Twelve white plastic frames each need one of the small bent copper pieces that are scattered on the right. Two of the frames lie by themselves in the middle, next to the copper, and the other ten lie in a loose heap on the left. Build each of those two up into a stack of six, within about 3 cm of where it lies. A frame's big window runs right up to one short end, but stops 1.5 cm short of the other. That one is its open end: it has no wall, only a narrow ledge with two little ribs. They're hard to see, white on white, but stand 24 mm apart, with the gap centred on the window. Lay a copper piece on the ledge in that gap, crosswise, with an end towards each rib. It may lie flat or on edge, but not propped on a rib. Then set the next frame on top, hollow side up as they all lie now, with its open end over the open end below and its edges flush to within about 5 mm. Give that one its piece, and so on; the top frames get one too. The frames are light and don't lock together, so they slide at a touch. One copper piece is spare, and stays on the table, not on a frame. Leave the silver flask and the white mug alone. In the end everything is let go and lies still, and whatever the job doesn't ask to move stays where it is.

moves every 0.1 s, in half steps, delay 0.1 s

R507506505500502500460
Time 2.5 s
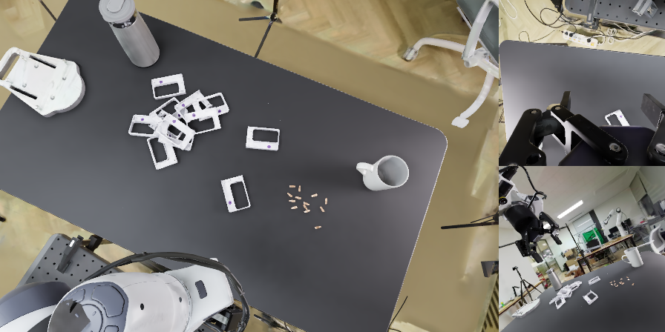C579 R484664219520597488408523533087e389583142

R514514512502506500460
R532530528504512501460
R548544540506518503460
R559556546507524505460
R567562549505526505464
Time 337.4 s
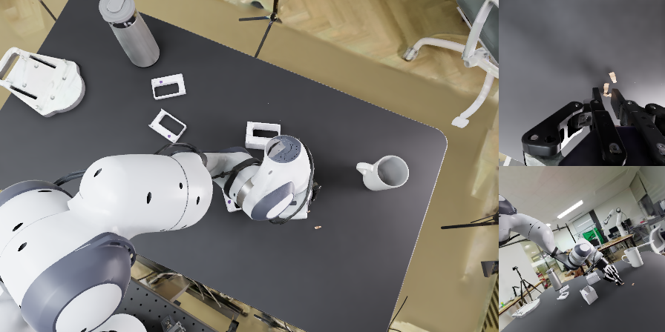C579 R539739265525593471576500565020e443604244

R500510502
R502510502
R504508499
R504506499
R504502501
R505500503
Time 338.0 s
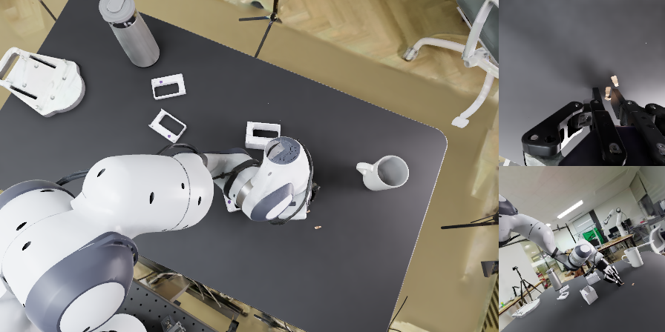C579 R539741264525593472576500565020e443604245

R503498504
R503498504
hold
hold
hold
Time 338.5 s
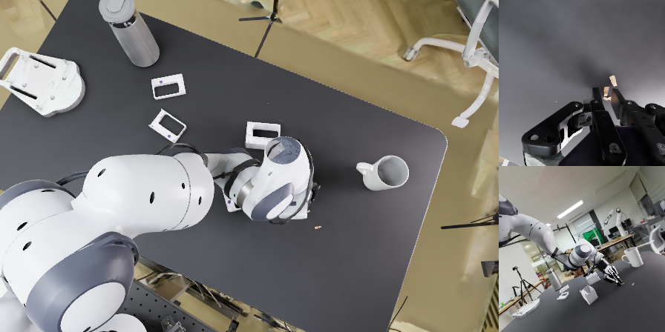C579 R540741265525593472576500565020e443605245

hold
R500502498
R500502500498498500480
R500502500500498500480
R498500500500498500483
R498500500500500500492
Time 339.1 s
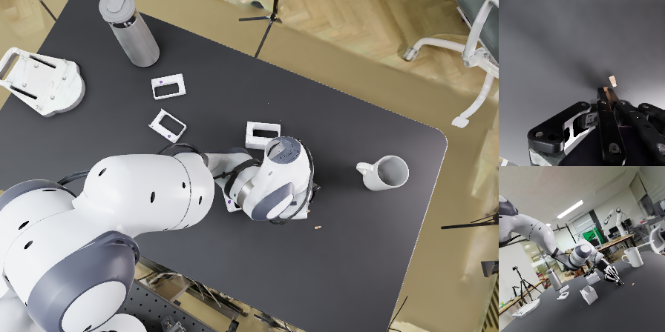C579 R540741265525593472575500566004e443605245

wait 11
R500490500
R500482500
R500466500501490504496
R498450500501480508496
R498432498502466512496
R497422492502458516496
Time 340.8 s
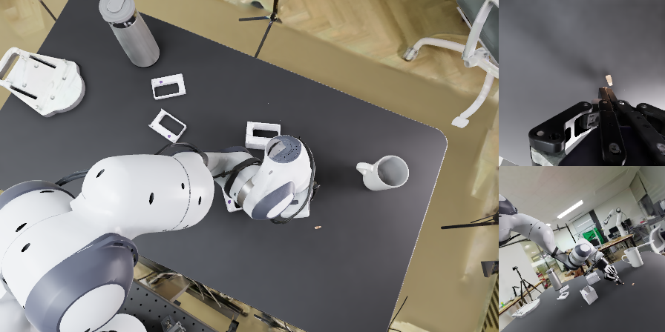C579 R541738267525593474570501571004e444602243

R490420489502452518496
R483420490503450520496
R472426500503448520496
R465432509503446520496
R454444520502446518496
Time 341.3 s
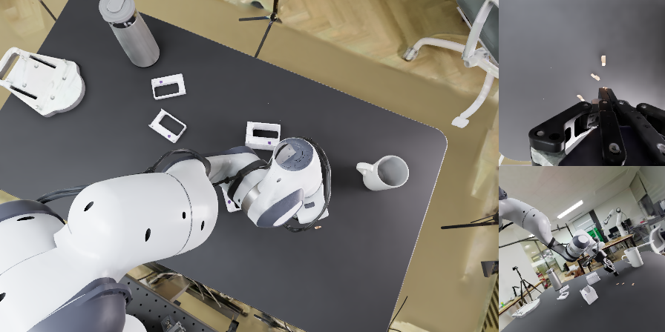C579 R541726268523596483546504589004e445593234

R449456529502446516496
R448470531500446516496
R448482533500446514496
R450488533502446512496
R452492533501446510496
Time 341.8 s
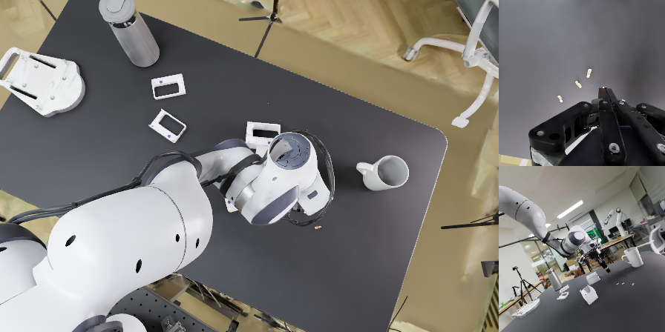C579 R534721277519598493514505599004e446588228

R454492535503446510496
R457492536505446507496
R459494538507446505496
R459494538507446505496
R457494538509446505496
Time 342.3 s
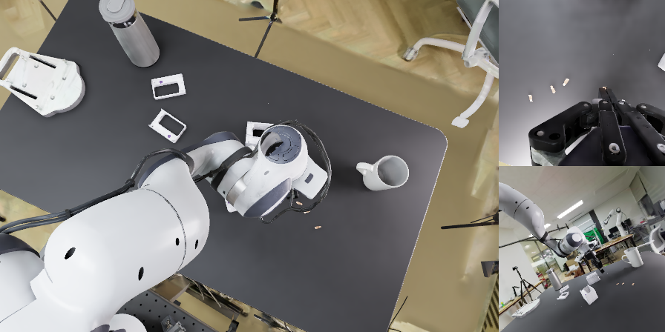C579 R528721286516599501480502598004e447587225

R457494540508446503496
R457494540508446501496
R457496538508448501496
R457496538508448501496
R457496538508448499496
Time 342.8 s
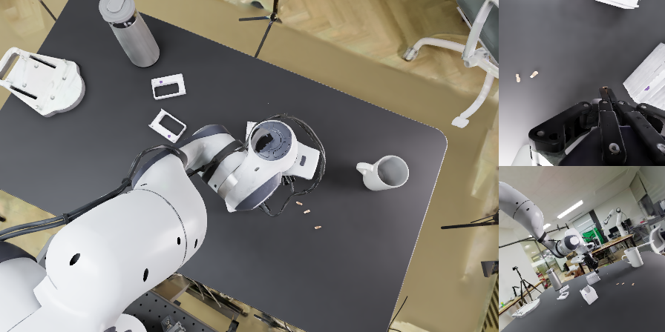C579 R521721297512599511449497586004e448586224

R459496538510448497496
R459496538510448497496
R459498538509448495496
R461498538509448495496
R461500538509448493496
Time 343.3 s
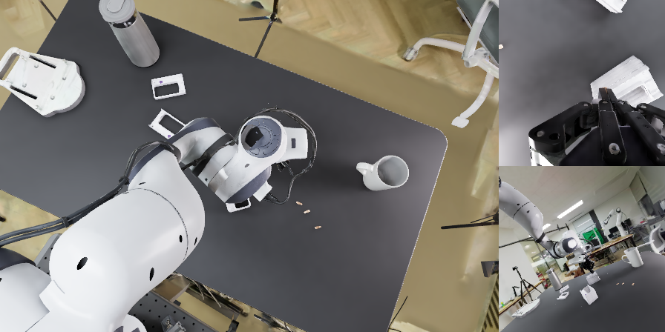C579 R514720306509597520424494565004e450586223

R461502540511448492496
R463506539511448490496
R463510541511448490496
R465514541511448488496
R466516543511450488496
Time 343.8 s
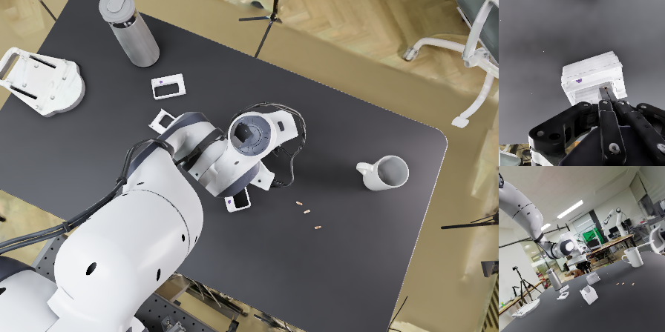C579 R507718315506595530407495536004e453587221

R476516530509464493496
R479518527507468493496
R483518525507470493496
R483518526507472491496
R489518520505480493496
